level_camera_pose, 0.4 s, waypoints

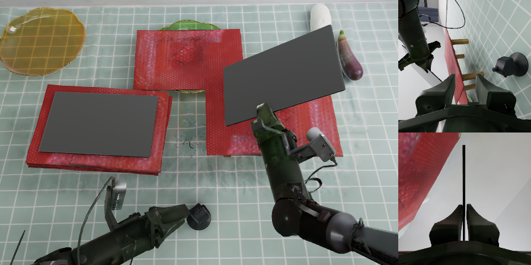R 118 609 351, -13 12 98, -55 -84 3, 6. L -50 669 161, 80 34 49, -29 94 -18, 30. Camera 813, -2 89 45, 100 2 0
R529652338487512598445416503006 L487667290580534549471594482030

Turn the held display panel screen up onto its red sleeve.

R529662336488519598501402519000 L486671291578538550468592479031
